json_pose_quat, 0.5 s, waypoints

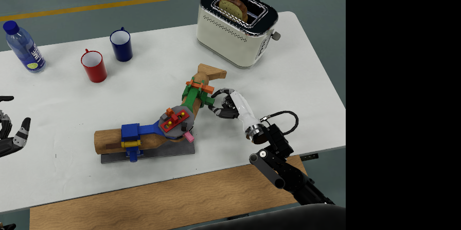R 531 -167 77, 49 87 -1, 87 -49 6, 29, tips -59 124 176, -65 177 194, -64 126 142, -82 132 131, -102 138 120. L 419 281 363, 41 -87 26, 80 48 36, 45, tips 19 118 184, 20 198 192, 28 136 142, 50 141 136, 71 145 129. Camera 98 30 867, 46 -8 -89, -17 -99 0
{"right": {"position": [0.531, -0.167, 0.077], "rotation": [0.337, -0.601, -0.377, -0.619], "gripper": 0.029, "thumb": [-0.059, 0.124, 0.176], "index": [-0.065, 0.177, 0.194], "middle": [-0.064, 0.126, 0.142], "ring": [-0.082, 0.132, 0.131], "little": [-0.102, 0.138, 0.120]}, "left": {"position": [0.419, 0.281, 0.363], "rotation": [0.739, 0.418, 0.442, -0.290], "gripper": 0.045, "thumb": [0.019, 0.118, 0.184], "index": [0.020, 0.198, 0.192], "middle": [0.028, 0.136, 0.142], "ring": [0.050, 0.141, 0.136], "little": [0.071, 0.145, 0.129]}}

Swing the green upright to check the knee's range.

{"right": {"position": [0.495, -0.180, 0.118], "rotation": [0.316, -0.595, -0.454, -0.583], "gripper": 0.035, "thumb": [-0.059, 0.125, 0.175], "index": [-0.065, 0.176, 0.194]}, "left": {"gripper": 0.051, "index": [0.020, 0.198, 0.193]}}
